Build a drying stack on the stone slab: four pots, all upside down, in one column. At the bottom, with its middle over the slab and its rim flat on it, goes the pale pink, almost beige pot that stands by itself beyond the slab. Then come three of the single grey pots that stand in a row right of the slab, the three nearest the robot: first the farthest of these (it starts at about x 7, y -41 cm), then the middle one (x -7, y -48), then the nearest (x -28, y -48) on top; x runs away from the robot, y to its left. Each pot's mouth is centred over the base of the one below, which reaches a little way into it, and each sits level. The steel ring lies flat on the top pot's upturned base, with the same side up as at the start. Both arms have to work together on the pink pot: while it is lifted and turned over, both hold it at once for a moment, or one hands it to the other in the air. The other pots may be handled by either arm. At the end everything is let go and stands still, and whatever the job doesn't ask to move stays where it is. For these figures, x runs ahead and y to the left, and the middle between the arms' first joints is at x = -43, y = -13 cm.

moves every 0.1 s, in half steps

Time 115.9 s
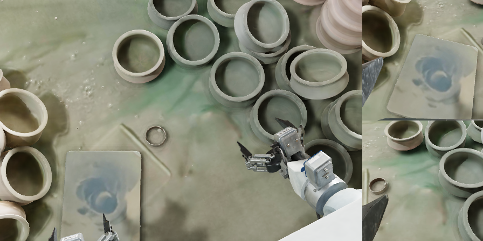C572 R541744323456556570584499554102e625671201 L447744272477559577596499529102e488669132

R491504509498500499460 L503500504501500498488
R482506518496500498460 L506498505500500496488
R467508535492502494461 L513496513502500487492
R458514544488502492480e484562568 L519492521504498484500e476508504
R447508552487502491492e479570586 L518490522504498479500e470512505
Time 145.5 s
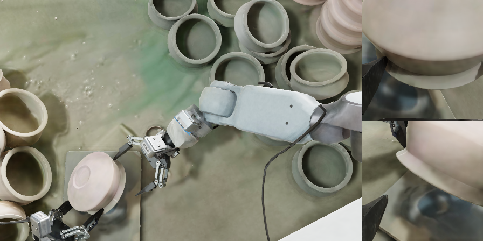C572 R463772297423539449444499583102e585687302 L448776287562527574573446459095e423682183

R500550460497496492500e476524472 L512518529518502531500
R499544457497496492500 L515514528515504532500
R496538458496496494500 L518510527517504533500
R496536458496496494500 L518504527518504531500
R497534456496496494500 L522502527516504530500
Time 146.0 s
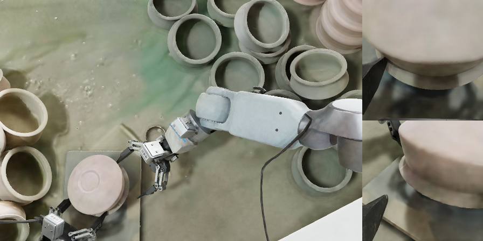C572 R464782297426546451444499583102e580689300 L447786287552541575585478453095e423681182

R496520460495496497500 L524488528513504515500
R494516459496496498500 L525484526512502513500e512508490
R492516458497496496500 L524488528513502518500e515510487
R491514460495496497500 L526486529513502513500
R491512460494496499500 L528486530513502511500
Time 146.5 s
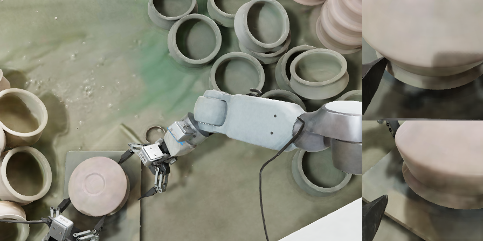C572 R464787297427549452444499583102e577690299 L445789288544547577588496452095e424681179

R491512460496496498500 L529486528513502511500
R492510458496496498500 L531484527513502506500
R490506457494496499500 L531482527510502503500
R489506459493496501500 L531484527510502503500
R490504457493496501500 L531480527510502498500e516514499
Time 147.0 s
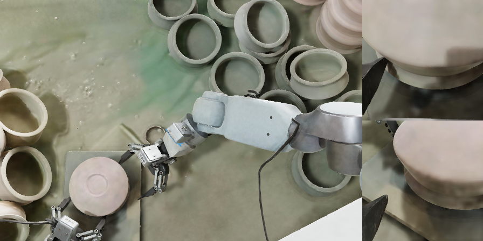C572 R463790297428551452444499583102e575690299 L445791288540548578588505452095e424681178

R492500458493496501500 L532478525507502495500e516514499
R490496457493496501500 L532476525507502495500
R490496457493494501500 L530476524507504495500
R490496457493494501500 L529476526507504495500
R488496456493496501500 L529476526507504495500
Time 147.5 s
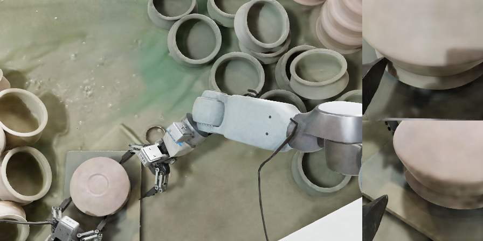C572 R464790297429551452443499582102e574690299 L445791288540548578588505452095e426682177

R488494456492496503500 L529476526507502495500
R488494456494496504500 L529478526509502496500
R488494456494496504500 L529478526509502496500
R488494456493496501500 L529478526507502495500
R488494456493496501500 L530476524507504495500
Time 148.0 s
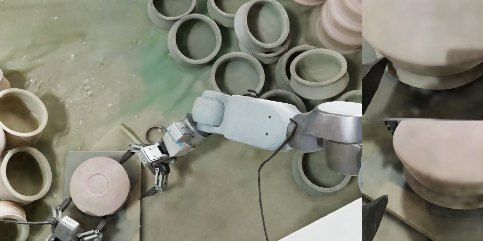C572 R464790297429551452444499583102e574690299 L445791288540548578588505452095e426682177

R488494456492496503500 L530476524507504495500
R489494454492496503500 L530476524507504495500
R488494456492496503500 L529476526506502496500
R488494456493496501500 L529476526506502496500
R487494455495496502500 L529476526509504496500
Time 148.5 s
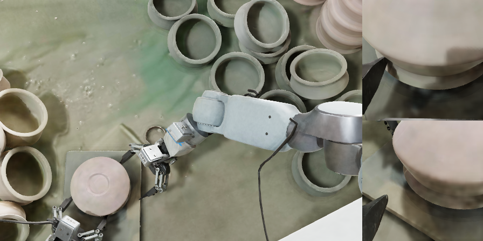C572 R464790297429551452444500583102e574690299 L446791288540548578588505452095e426682177

R487492455494496504500 L528476525509504496500
R488492456492496503500 L529476526507504495500
R490494457492496503500 L532476525507504495500
R490494457492496503500 L532476525507502495500
R488494456492496503500 L529476526507502495500
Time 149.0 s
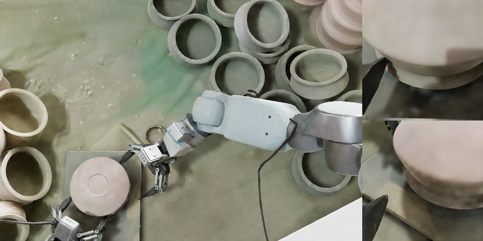C572 R464790297429551452443499582102e574690299 L445791288540548578588505452095e426682177

R488494456493496501500 L529476526507502495500
R488494456493498501500 L529476526507504495500
R488494456494496504500 L529476526509504496500
R488494456494496504500 L529476526509504496500
R490494457492496503500 L530478524507502495500
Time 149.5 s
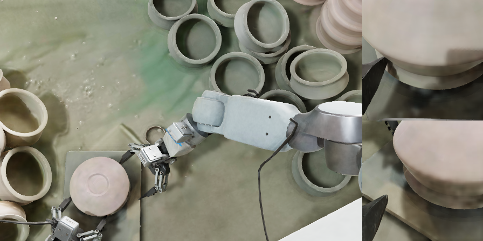C572 R464790297429551452443499582102e574690299 L445791288540548578588505452095e426682177

R488496456493496501500 L530478524506502496500
R488496456493496501500 L529478526506502496500
R488494456492496503500 L529476526507504495500
R488492456492496503500 L528476525507504495500
R487494455492496503500 L528476525509504496500
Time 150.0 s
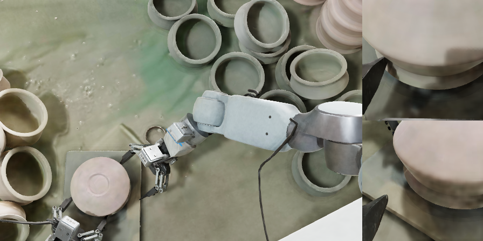C572 R464790297429551452443499582102e574690299 L446791288540548578588505452095e426682177

R487494455493496501500 L528476525509502496500
R488494458495496502500 L529476526507502495500
R488492458494496504500 L529476526507502495500
R488492456492496503500 L531476527507504495500
R490492457492496503500 L531476527507504495500
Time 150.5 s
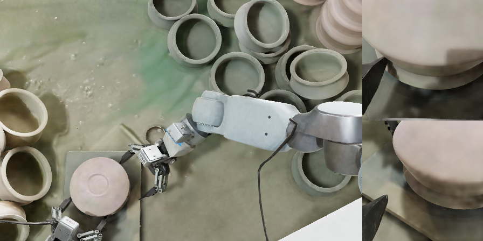C572 R464790297429551452443499582102e574690299 L445791288540548578588505452095e426682177

R490494457492496503500 L529476526507504495500
R488494456492496503500 L529476526507502495500
R488494456493498501500 L529476526508502497500
R488494458495498502500 L529476526508502497500
R488492456494496504500 L529476526507504495500
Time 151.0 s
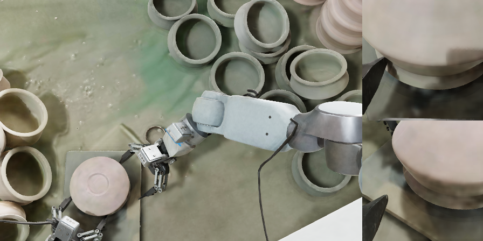C572 R464790297429551452444499583102e574690299 L445791288539548578588506453095e426682177

R489494454492496503500 L530478524507504495500
R491494455492496503500 L530478524507504495500
R491494455492496503500 L530478524507504495500
R489494454492496503500 L530478524507504495500
R489494454492496503500 L530478524507502495500
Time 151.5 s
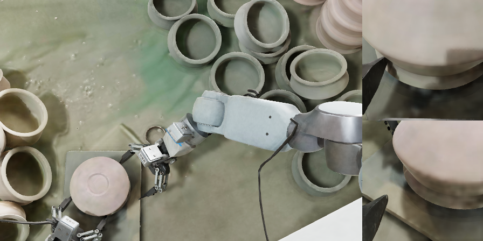C572 R464790297429551452444499583102e574690299 L445791288540548578588505452095e426682177

R489494454492496503500 L530478524507502495500
R488494456492496503500 L530478524506502496500
R491500455493496501500 L532482525506502496500
R495506453493496501500 L534488522507504495500
R495512453492496503500 L534494522507504495500
R495516453492496503500 L534498522507504495500
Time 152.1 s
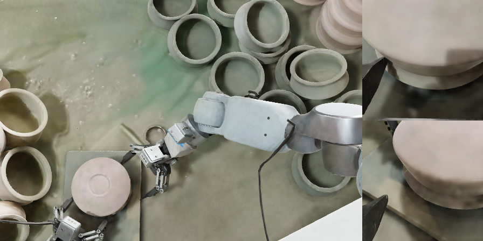C572 R464792297428551452443499582102e573690298 L446793288540548578588505452095e427683178

R493516452493496501500 L534498522507502495500
R492516453493496501500 L531496522506502496500
R492514453493496501500 L530494524506504496500
R491512455493498501500 L529492526507504495500e524522510
R494504468493498501500 L521490517506502496500e521516499
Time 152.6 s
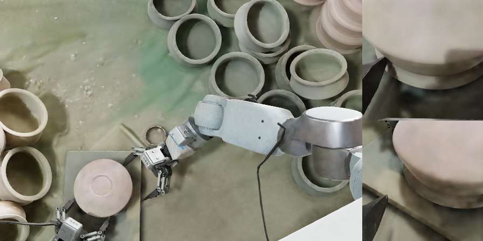C572 R465796297429551452444499583102e569691297 L446796288541547578587505452095e429686180

R495496479496498500500 L512492508503498499500
R500496491 L504494500500500500500
R504496502498500499500 L499496493498500499500
R521492520 L489494477
R542488532 L484494461
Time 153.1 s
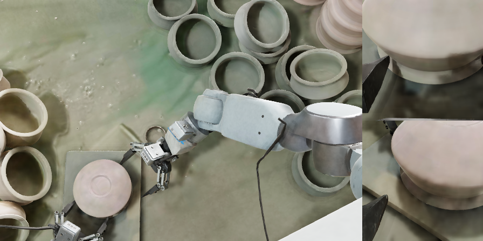C572 R466793300429551451442497581102e570690299 L445795285540548578588505452091e429684177

R547476535496504496500 L477490453
R537460525 L475484452500500500514e499482462
R528448516 L480466463e496476455
R527446518496504500500 L486452475500500500496
R531450522493512496460 L492442485501500498491
